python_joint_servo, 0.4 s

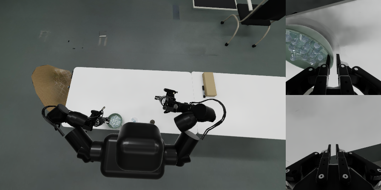R joints 116 -30 -51 108 -8 -10 -22, 411 -182 164, 49 12 -86, 13 97 21, 15. L joints -86 46 69 -115 59 23 6, 239 264 36, 32 -29 -90, 26 94 -21, 15. Camera 42 -32 1212, 34 0 -94, 4 -100 2
right.servo_j([2.018, -0.531, -0.883, 1.878, -0.142, -0.170, -0.392])
right.gripper.move(0.015)
left.servo_j([-1.503, 0.797, 1.200, -2.008, 1.028, 0.410, 0.098])
left.gripper.move(0.015)

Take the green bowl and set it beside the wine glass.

right.gripper.move(0.016)
left.servo_j([-1.574, 0.841, 1.238, -2.044, 1.038, 0.372, 0.092])
left.gripper.move(0.016)
